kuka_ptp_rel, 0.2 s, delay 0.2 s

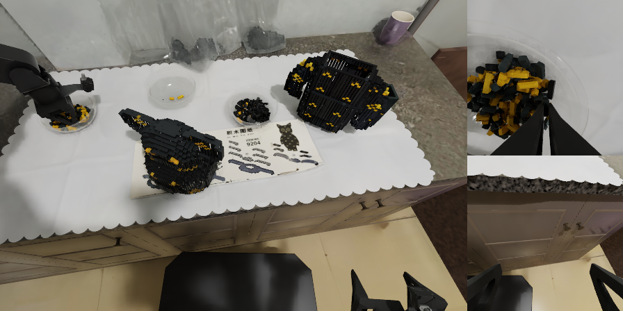R joints 60 7 -8 -119 -2 -3 2, 219 -285 -1, 85 -12 -52, -3 -98 17, 99. L joints 69 -49 -90 38 58 -59 -51, 589 486 38, -4 1 -100, -81 -58 3, 5. Torso joints 95. Base. Camera 218 26 502, 50 0 -87, 2 -100 1

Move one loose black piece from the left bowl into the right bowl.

L: PTP_REL {A1 0.08, A2 -0.38, A3 0.37, A4 11.29, A5 3.76, A6 10.82, A7 -6.03}
L: GRIP(1.5)
SET_base({forward 0.0, left 0.0, turn_left 0.09})
